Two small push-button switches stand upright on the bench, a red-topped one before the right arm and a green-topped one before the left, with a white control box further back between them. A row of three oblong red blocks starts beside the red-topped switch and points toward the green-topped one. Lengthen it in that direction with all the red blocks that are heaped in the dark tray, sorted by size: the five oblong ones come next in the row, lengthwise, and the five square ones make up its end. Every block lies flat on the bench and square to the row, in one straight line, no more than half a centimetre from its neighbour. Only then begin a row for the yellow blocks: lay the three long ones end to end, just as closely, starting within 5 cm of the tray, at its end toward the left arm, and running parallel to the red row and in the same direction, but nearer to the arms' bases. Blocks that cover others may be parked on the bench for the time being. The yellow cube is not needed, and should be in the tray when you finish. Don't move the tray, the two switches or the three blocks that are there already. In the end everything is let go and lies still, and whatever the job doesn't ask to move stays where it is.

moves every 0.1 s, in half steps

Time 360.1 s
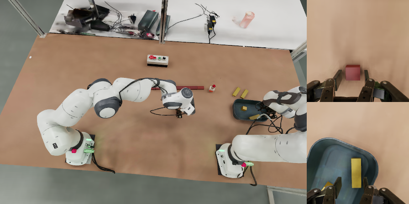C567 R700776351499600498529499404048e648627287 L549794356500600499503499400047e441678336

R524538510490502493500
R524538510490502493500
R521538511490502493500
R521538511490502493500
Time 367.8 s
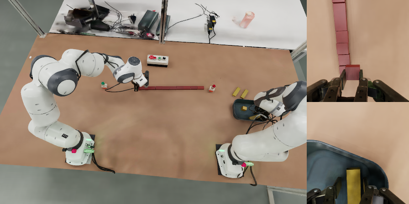C567 R702792350503599488529488405048e651632310 L467783404497600500500500400028e397642345

L383528543499496493490
L427538527499496493490
L460546515501496494490
L487542505501498494490
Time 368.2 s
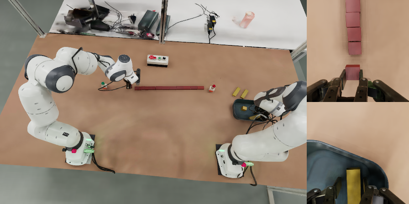C567 R702792350503599488529488405048e651632310 L455788410497600499501499400028e393643347

L500540500501498494490
L499526497
L495514498
L493506501
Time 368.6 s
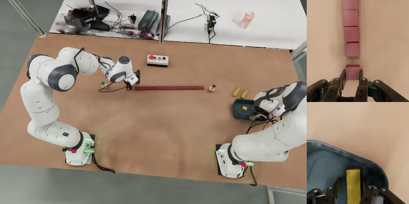C567 R702792350503599488529488405048e651632310 L455791409498600498501498400028e393644349

L493502501
L493502501
L493502501
L493502501
L493502501
L491502500
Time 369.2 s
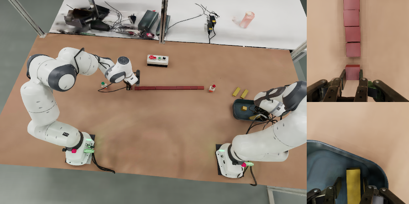C567 R702792350503599488529488405048e651632310 L455791409499600499502499400028e393644349

L492500499
L495498498
L499494497
L501494498
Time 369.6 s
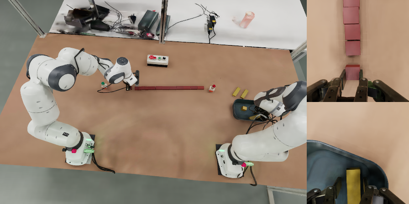C567 R702792350503599488529488405048e651632310 L454792409500600500502500400028e393644349

L500492500
L498494499
hold
hold
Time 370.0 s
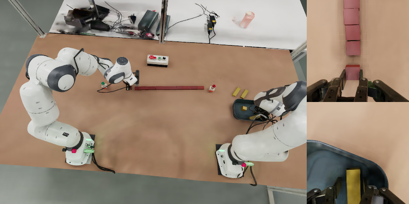C567 R702792350503599488529488405048e651632310 L454791409500600500501500400028e393643348

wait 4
L504504500
L509504500
L517508501
L523510502
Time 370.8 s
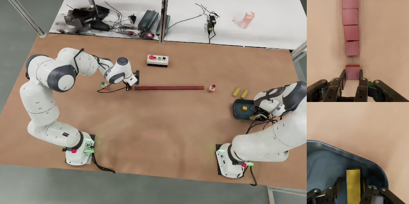C567 R702792350504599488529488405048e651632310 L454791409500600500501500400028e393643348

L525512502
L526514505
L525514509
L521514511
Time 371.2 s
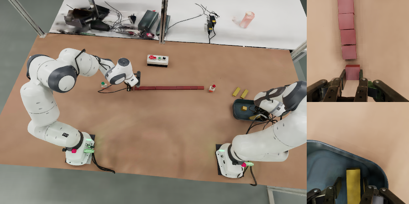C567 R702792350504599488529488405048e651632310 L456791407500600500499500400028e394643348

L520514513498494499490
L518516514498494499490
L519516513498494499490
L519516513498494499490
L519516513498494499490
L519516513498494499490
L519516513498494499490
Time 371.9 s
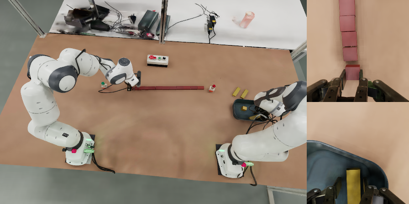C567 R702792350504599488529488405048e651632310 L457791408500600501500501400028e395644348

L516514509
L512512507
L505506504
hold
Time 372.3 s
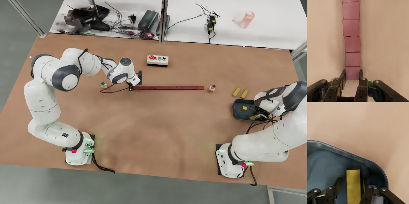C567 R702792350504599488529488405048e651632310 L459794409501600499502499400028e396646351

L498496499
L496494498
L497494497
L497494497
L497494497
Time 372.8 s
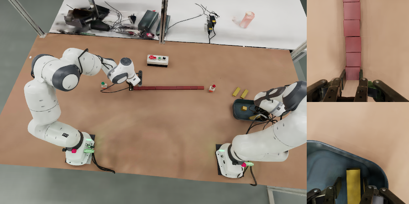C567 R702792350504599488529488405048e651632310 L459794410501600499502499400028e396646351

L497494497
L497494497
L497494497
L497494497
L497496497
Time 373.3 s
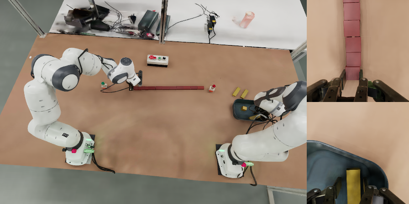C567 R702792350504599488529488405048e651632310 L459793410500600500502500400028e396646351

L495496496
L495498496
L495500496
L497502497
